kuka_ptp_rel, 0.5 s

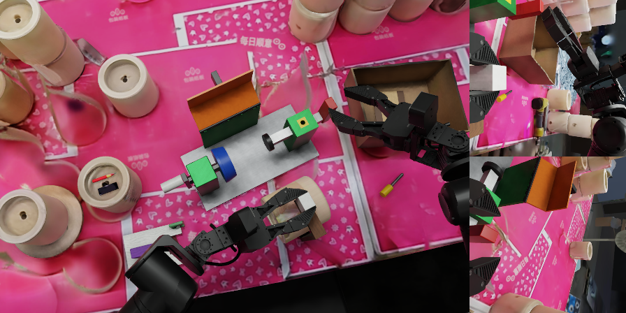R joints 18 -31 -21 -127 -21 41 42, 471 -280 218, 70 54 -47, 60 -80 0, 57. L joints -6 34 -47 -125 16 26 -24, 280 -145 191, 21 -92 -32, -98 -22 -1, 32. Camera 213 28 1021, 24 -6 -97, -25 -97 0

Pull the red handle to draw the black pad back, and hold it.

R: PTP_REL {A1 0.09, A2 0.02, A3 0.02, A4 -0.16, A5 0.03, A6 0.02, A7 -0.25}
R: GRIP(55.1)
L: PTP_REL {A1 0.09, A2 -0.01, A3 -0.14, A4 0.55, A5 -0.22, A6 -0.86, A7 -0.12}
L: GRIP(59.9)
